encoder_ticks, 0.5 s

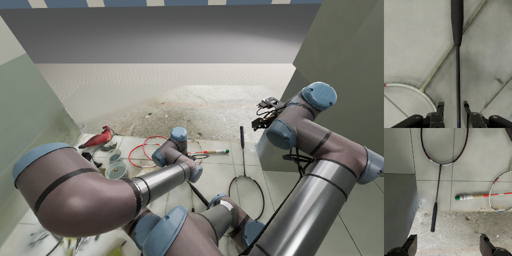R joints 46 -126 110 -94 -70 -40, 376 -256 418, 47 2 -88, 0 100 2, 88. L joints 57 -98 138 -130 -90 -74, 360 125 71, 0 0 -100, -66 75 0, 28. Camera -123 56 913, 70 2 -72, 5 -100 2
2566,618,3299,983,1248,1590,88,2697,937,3618,568,1020,1208,28

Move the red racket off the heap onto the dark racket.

2566,618,3299,983,1248,1590,88,2702,927,3632,565,1023,1202,28
